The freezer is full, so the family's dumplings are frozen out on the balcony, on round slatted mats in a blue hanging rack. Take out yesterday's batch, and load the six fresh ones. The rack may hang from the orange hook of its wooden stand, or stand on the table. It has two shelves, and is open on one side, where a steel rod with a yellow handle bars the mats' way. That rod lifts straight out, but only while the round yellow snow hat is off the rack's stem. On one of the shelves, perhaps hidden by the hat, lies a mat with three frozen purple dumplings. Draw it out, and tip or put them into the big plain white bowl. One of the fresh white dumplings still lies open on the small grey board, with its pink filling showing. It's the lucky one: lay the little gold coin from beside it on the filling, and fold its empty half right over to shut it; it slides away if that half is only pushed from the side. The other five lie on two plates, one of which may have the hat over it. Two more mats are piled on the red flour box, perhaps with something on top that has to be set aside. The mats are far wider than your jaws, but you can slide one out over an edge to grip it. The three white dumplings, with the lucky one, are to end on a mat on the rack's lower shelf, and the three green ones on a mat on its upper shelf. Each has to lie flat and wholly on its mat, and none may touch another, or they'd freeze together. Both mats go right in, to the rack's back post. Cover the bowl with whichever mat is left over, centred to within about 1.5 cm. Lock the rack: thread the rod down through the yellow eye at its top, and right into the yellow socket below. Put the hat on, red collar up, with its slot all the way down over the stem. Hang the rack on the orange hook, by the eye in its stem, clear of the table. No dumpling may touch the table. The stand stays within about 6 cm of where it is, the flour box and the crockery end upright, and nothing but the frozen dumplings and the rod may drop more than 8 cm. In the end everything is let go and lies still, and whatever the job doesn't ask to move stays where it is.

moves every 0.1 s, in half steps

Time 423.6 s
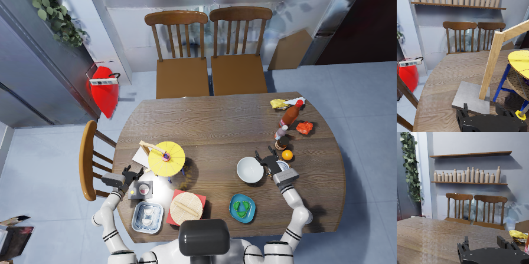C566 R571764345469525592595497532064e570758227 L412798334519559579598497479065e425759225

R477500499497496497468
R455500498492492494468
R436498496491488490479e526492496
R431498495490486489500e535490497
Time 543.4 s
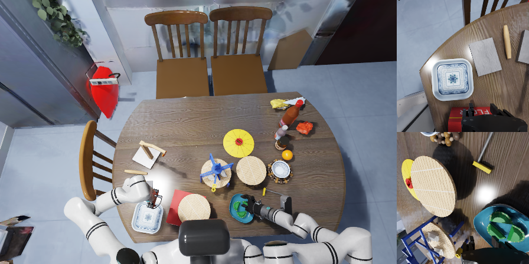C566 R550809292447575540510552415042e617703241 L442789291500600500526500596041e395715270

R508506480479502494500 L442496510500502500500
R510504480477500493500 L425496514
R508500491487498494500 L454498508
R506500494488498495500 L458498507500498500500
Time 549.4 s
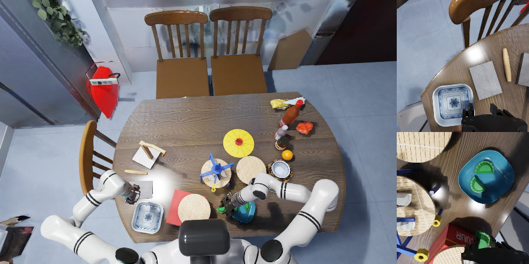C566 R521796281463592485538500407030e598701280 L420788295501600500528499596041e384709257

R430486506500480500490e444524548
R428494504500480500490
R427494503501480502490
R427496503500480500490
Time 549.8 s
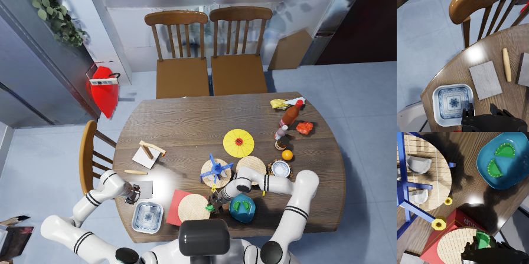C566 R507795283466592481550500413030e586705289 L420788295501600500528499596041e384709257

R427500503500478500490
R441500500498482501490
R470516497498492501490
R486530496
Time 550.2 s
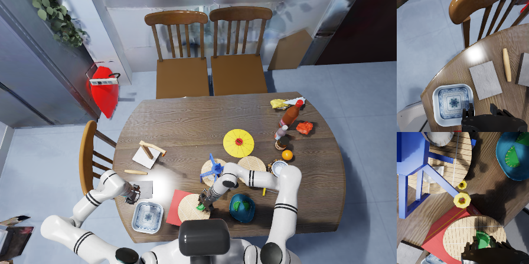C566 R498796283468592477558500418030e575707294 L420788295501600500528499596041e384709257

R495528497
R496518499
R500508500500498500514
R499502498500498500513
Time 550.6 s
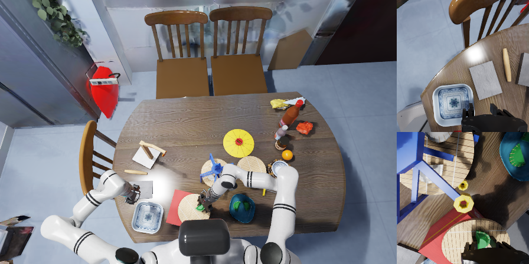C566 R497800283468592477558500419036e574710294 L420788295501600500528499596041e384709257

R499500498500500500510
hold
hold
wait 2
R500482500
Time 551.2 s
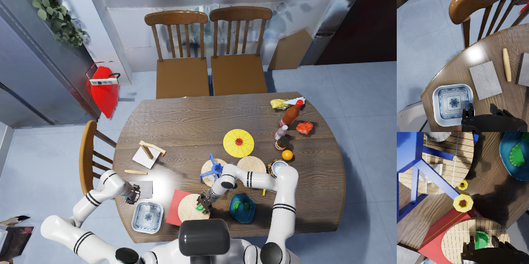C566 R497799283468592477558500419042e574709294 L420788295501600500528499596041e384709257

R500462500
R501458502
R503466503e506490500
R503482501e504500499
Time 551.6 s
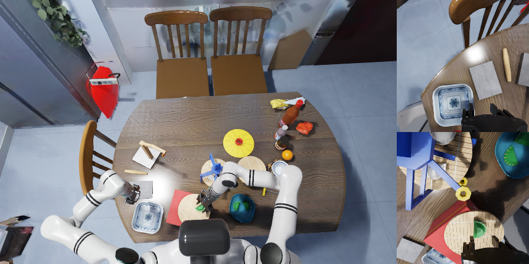C566 R497792283468592477559500419042e575706294 L420788295501600500528499596041e384709257

R502496499
hold
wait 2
R519506506506494498500
R537514509510490499500
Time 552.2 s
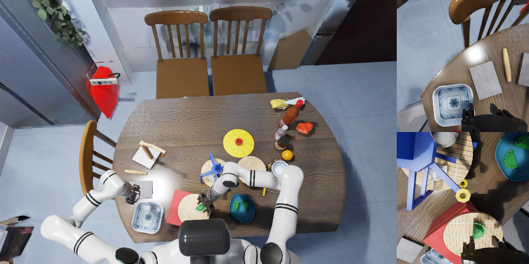C566 R499793283469592478561502421042e577706293 L420788295501600500528499596041e384709257

R555520514516486499500
R564522517518482498500
R556520516516484499500
R557520515516486499500
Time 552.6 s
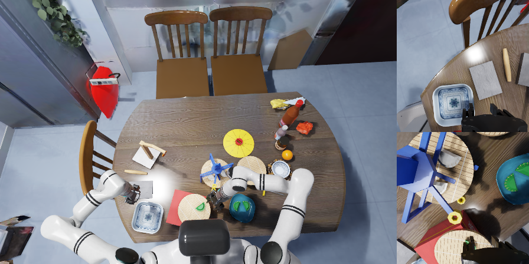C566 R511797286471595486571511430042e585705290 L420788295501600500528499596041e384709257

R564522515518484498500
R560522516516486499500
R558520517516484499500e546506466
R564522517518482498500
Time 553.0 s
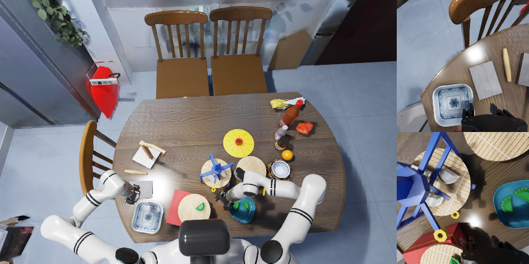C566 R523801289473596495579519442042e594705284 L420788295501600500528499596041e384709257

R559522513516486499500
R559522513516486499500
R564522515518482498500
R561520514516486497500
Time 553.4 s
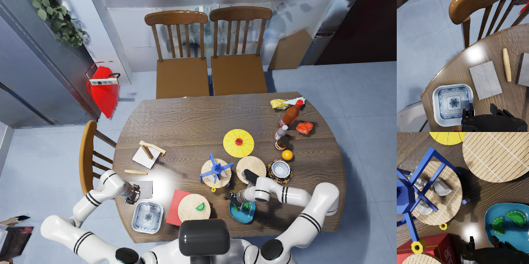C566 R535806292474597504586525456042e603704275 L420788295501600500528499596041e384709257

R560520510518484496500
R564522509522478497500
R543514503514488498500
R537512498515488495500
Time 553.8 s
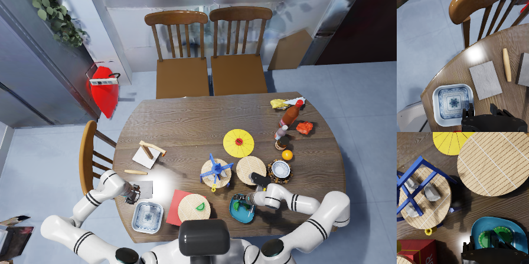C566 R545809294475596514591528470042e609703267 L420788295501600500528499596041e384709257

R539514498523476493500
R544516488523474488500
R533510485523476488500
R525508479522476489500
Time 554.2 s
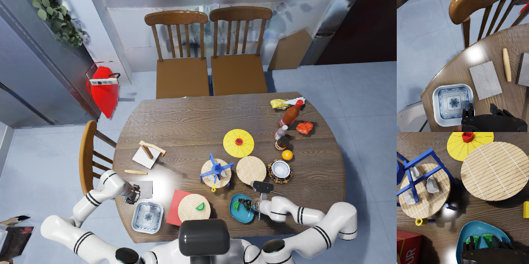C566 R553811292479594527597524493042e613706258 L420788295501600500528499596041e384709257

R519506475521476487500
R514504472523476486500
R510504472523476488500
R506504481513486494500
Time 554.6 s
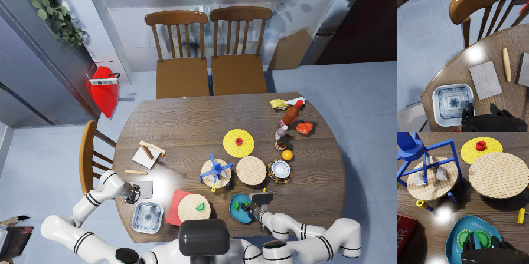C566 R556812288482591538598515512042e615711245 L420788295501600500528499596041e384709257

R505504484510488492500
R506502486514484491500e500522443
R506504481513486494500e500518435
R505504488508496498500
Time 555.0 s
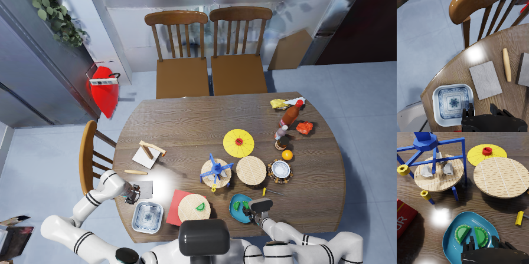C566 R557812285483588544597508523042e616714236 L420788295501600500528499596041e384709257

R505504490507494496500
R505502488510488492500
R505504484510488492500
R506504486511488494500
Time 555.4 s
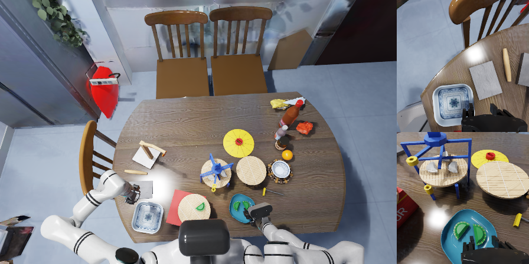C566 R558813283483585550595501531042e615715229 L420788295501600500528499596041e384709257

R503502491505494496500
R502502493
Re498502488
Re498502488
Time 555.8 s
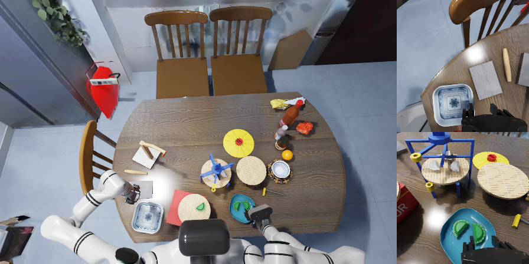C566 R559813283483585551595499532042e615715226 L420788295501600500528499596041e384709257

hold
hold
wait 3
R497516511500496500500
R494534521500492500500
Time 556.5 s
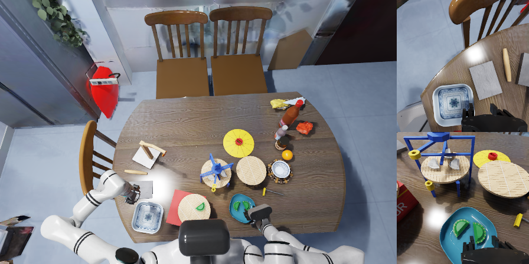C566 R559815284483585550594500534042e615717227 L420788295501600500528499596041e384709257

R488540529501492502500
R486542530501492502500
R488532523500494500500
R492520513
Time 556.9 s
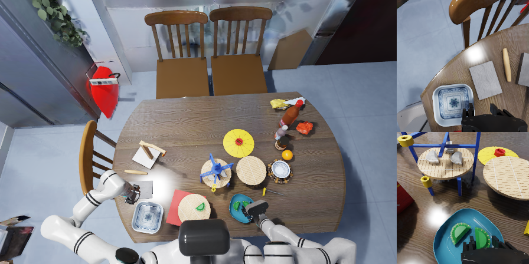C566 R557823289480585549593500538042e613721232 L420788295501600500528499596041e384709257

R494508506501498502476e496510495
R496502501501498502476e499504490
R499502496498500501485
R501502496500500500490
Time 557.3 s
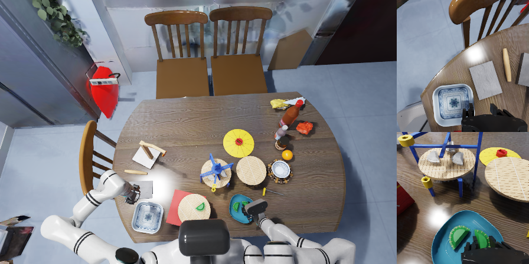C566 R556823289479584549592500539030e613722232 L420788295501600500528499596041e384709257

R501502497500500500490
R501502497500500500490
R502490499
R502476499
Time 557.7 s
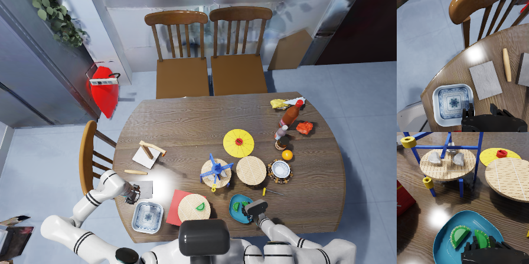C566 R556822289479584550592500539030e613722231 L420788295501600500528499596041e384709257

R504460499
R504450501
R505458503
R505472503
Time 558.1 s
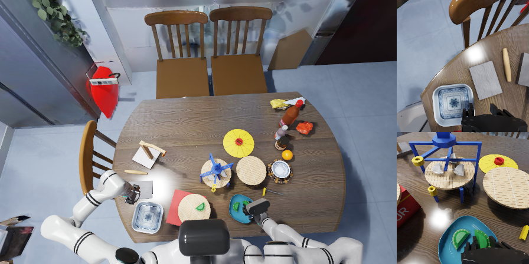C566 R556813289479584549592501539030e615716232 L420788295501600500528499596041e384709257

R504486501
R503496501
hold
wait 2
R492486509496494501490
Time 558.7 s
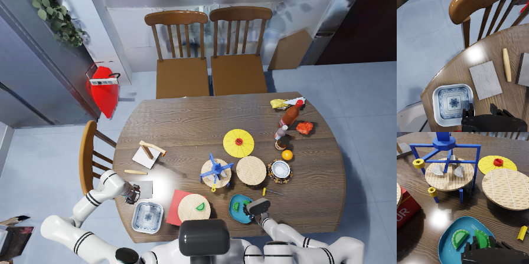C566 R556812289478585549592501539030e616713235 L420788295501600500528499596041e384709257

R484472516495488504490
R472452530494476508490
R467442534489470512490
R466432545491468511490
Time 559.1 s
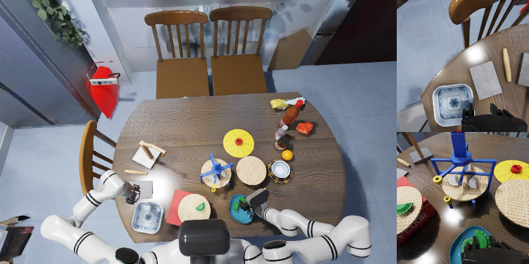C566 R549803293464586537583511554030e616697250 L420788295501600500528499596041e384709257

R467430548491468511490
R464428550492468513490
R455424555507476508490
R469454533504488501490
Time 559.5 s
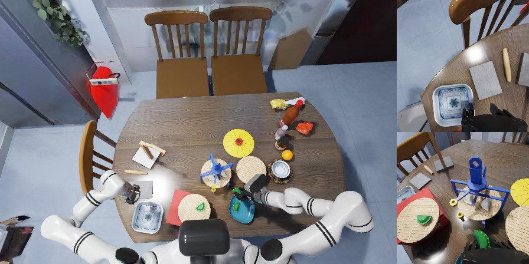C566 R542791301453583528571517568030e608678264 L420788295501600500528499596041e384709257

R494488508495496497490
R507498502485496507490
R482476510483482512490e541568457
R459454515484462516490e538582469
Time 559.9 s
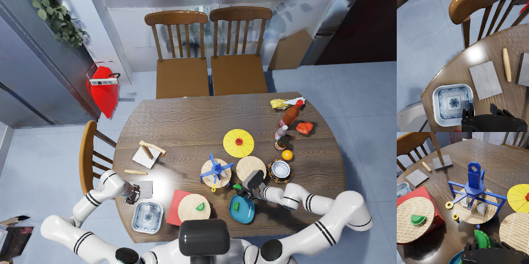C566 R543789306456585529569511571030e608678264 L420788295501600500528499596041e384709257

R415446479473454526490e526584489
R363430448472440536490e509576514
R371432451478454537490e501552516
R427458469488480523490e499526511
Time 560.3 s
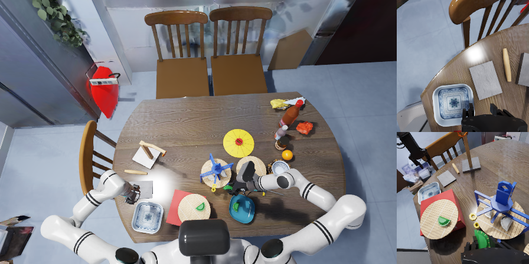C566 R529782303443582507546526585030e609690266 L420788295501600500528499596041e384709257

R462498474499486504490
R449510466506478500490
R445508467506476500490
R447510467510478499490
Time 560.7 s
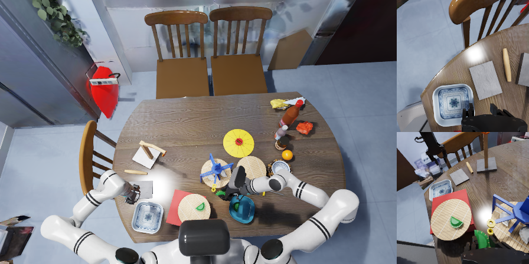C566 R521783298442581501535524590030e607692270 L420788295501600500528499596041e384709257

R446516463512478498490
R442516458512474498490
R441516460512476498490e469522540
R440514458513476500490e464528539
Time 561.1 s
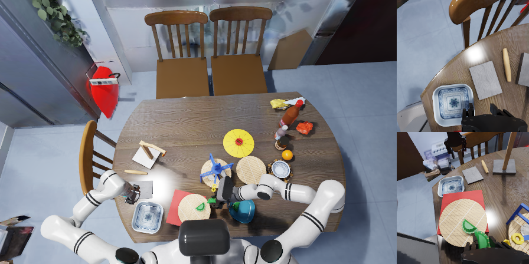C566 R509787289444583499520515597030e600694278 L420788295501600500528499596041e384709257

R442516456512474498490
R442516458512474498490
R440516456513472500490
R441518454510474499490
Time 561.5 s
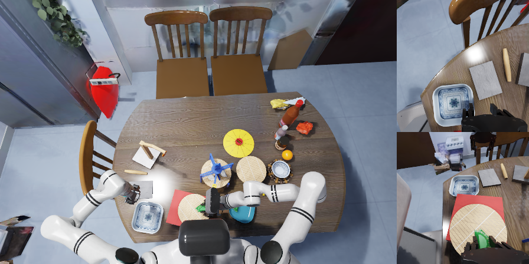C566 R499790281445583496505508600030e592700286 L420788295501600500528499596041e384709257

R441518454510476499490
R441518454510476499490
R449514460510478499490
R469524474506486500490
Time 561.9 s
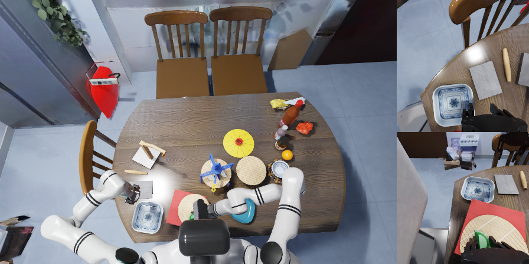C566 R487794273447584494489500599029e580710291 L420788295501600500528499596041e384709257

R483538487502492499490e484548495
R494532494e495542491
R496518495
R499508498500500500514
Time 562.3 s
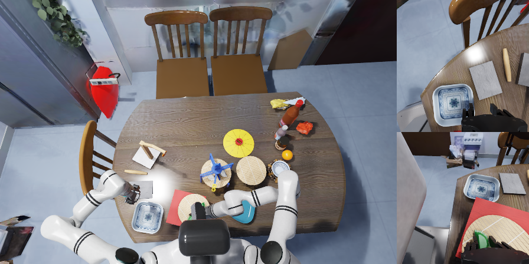C566 R485799271447585493486500599029e578716291 L420788295501600500528499596041e384709257

R500504500500500500514
R500502500500500500510
hold
hold
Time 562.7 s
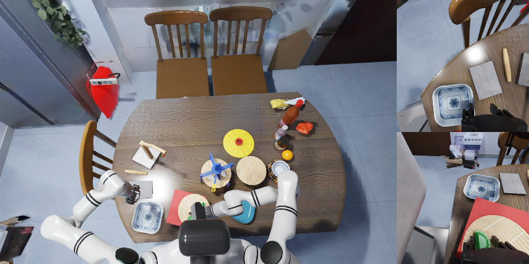C566 R485799271447585493486500599042e578715291 L420788295501600500528499596041e384709257

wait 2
R502482499
R500462500
R501458502
R503466503
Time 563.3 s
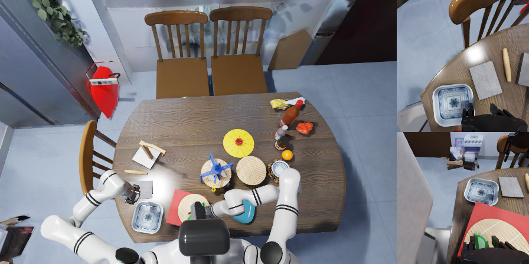C566 R485793271447585492486500599042e578712292 L420788295501600500528499596041e384709257

R503482503
R501496504
hold
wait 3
R508500504497508497500
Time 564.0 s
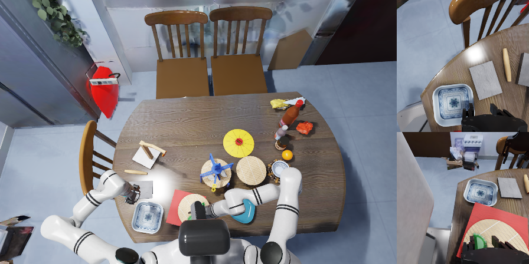C566 R486792271448585493487501599042e578710292 L420788295501600500528499596041e384709257

R516500505494514494500
R526498510491522490500
R534500514486530490500
R538500515486532488500
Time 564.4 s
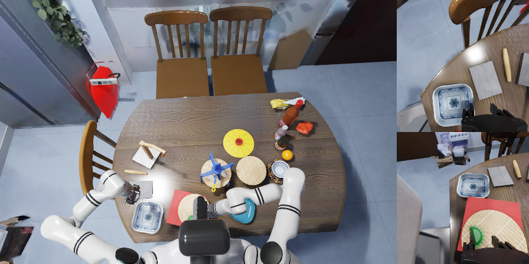C566 R491792273452588494506509599042e580709292 L420788295501600500528499596041e384709257

R538500515485532486500
R538500515486532488500
R539500517486532488500
R538500515486532488500
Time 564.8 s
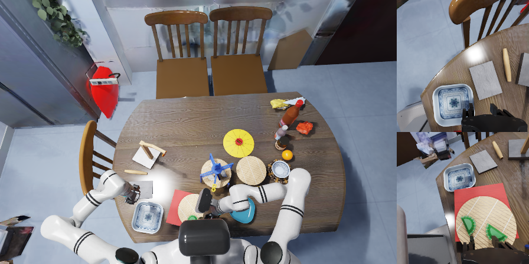C566 R499792276459591495530519593042e583706291 L420788295501600500528499596041e384709257

R537500517486532488500
R539500517483532487500
R539500517483534487500
R538500515486532488500
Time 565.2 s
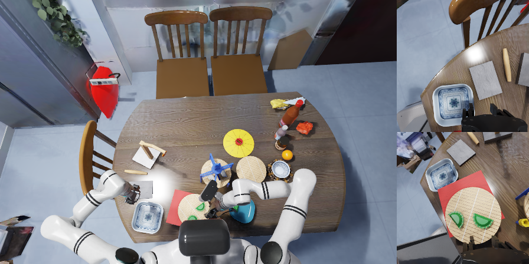C566 R507792279467594492553526581042e585703290 L420788295501600500528499596042e384709257

R538500515486532488500
R538504515485534486500
R537506515485532486500
R537510515486532488500
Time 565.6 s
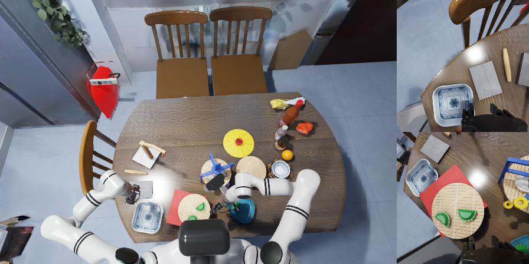C566 R513793281473596489571527565042e587702289 L420788295501600500528499596042e384709257

R537512515486532488500
R540518512484532488500
R540520512484534488500
R540524512483534487500
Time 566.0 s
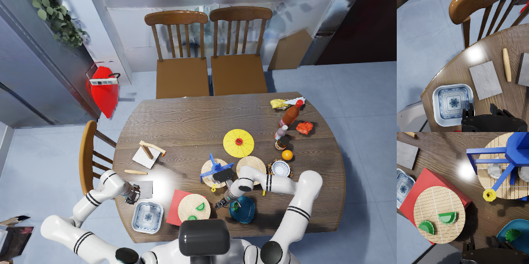C566 R522797285479596484588526539042e589702288 L420788295501600500528499596042e384709257

R538524513485532486500
R535526510483532487500
R535526510484532488500
R537526509484532488500
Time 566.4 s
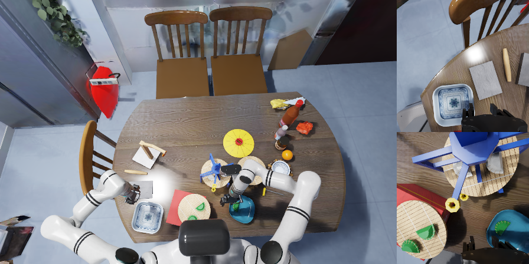C566 R530802288483596477597520514042e589705288 L420788295501600500528499596042e384709257

R537526509484532488500
R535526510483534487500e499528496
R535526510483534487500e497530497
R520516502489518493500
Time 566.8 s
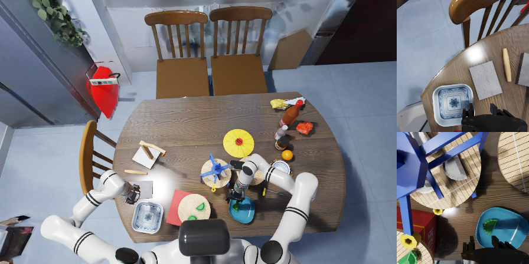C566 R537807291486594470599512490042e588709287 L420788295501600500528499596042e384709257

R517514501492516494500
R520516504489520493500
R523516505489520493500
R509508501495510497500
